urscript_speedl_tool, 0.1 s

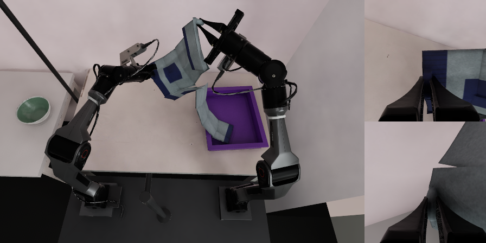R 60 358 477, -77 -13 62, -51 70 -49, 12. L -119 662 567, 43 69 58, 84 -55 2, 12. Camera 936, 2 89 46, 100 -2 0

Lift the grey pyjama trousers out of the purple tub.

speedl(in_tool([0.026, 0.048, -0.110, 0.05, -0.01, -0.33]), a=5) # right
rq_move(255) # right
speedl(in_tool([0.123, -0.007, -0.046, -0.03, 0.42, 0.61]), a=5) # left
rq_move(255) # left
